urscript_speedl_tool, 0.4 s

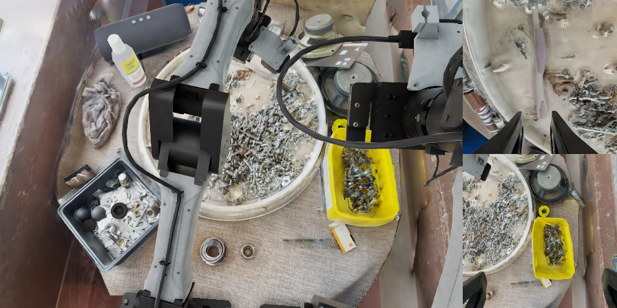R 188 401 199, 4 88 47, 100 -1 -7, 98. L 7 634 474, 5 97 22, -53 21 -82, 26. Camera 718, -4 93 35, 100 4 0

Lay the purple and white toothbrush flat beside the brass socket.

speedl(in_tool([0.000, 0.000, 0.000, 0.00, 0.00, 0.00]), a=5) # right
rq_move(0) # right
speedl(in_tool([0.000, 0.007, 0.031, -0.04, 0.01, 0.02]), a=5) # left
rq_move(191) # left
